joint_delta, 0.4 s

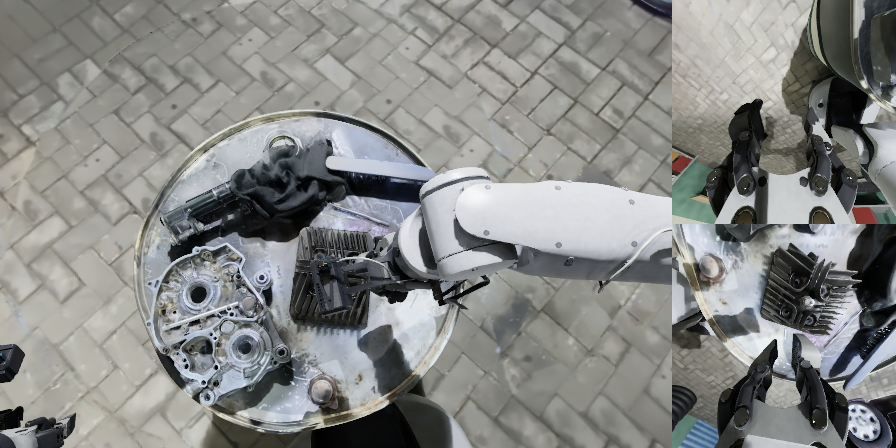R joints 21 -42 -13 -113 3 -19 65, 368 -92 118, 5 33 -94, 99 -10 1, 19. L joints 127 -5 -139 -126 8 22 -86, 319 396 133, 18 9 -98, -16 -98 -12, 53. Camera 277 -7 765, 28 -9 -96, -32 -95 -1

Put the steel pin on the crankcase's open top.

R463555467483434484459501 L500500500500500500500499
